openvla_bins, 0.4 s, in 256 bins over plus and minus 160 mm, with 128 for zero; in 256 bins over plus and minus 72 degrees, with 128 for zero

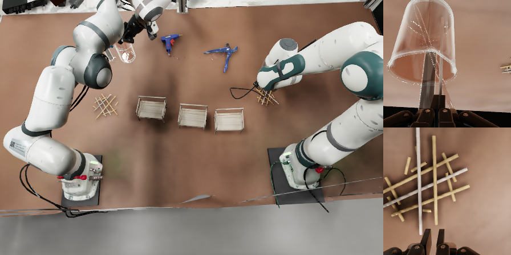R 354 -226 1237, -6 28 96, -73 65 -24, 12. L -365 -444 1200, -74 42 53, 28 90 -33, 3. Camera 1145, 0 -34 -94

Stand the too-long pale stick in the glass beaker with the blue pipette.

136 144 152 128 128 128 33 134 123 120 128 128 129 58
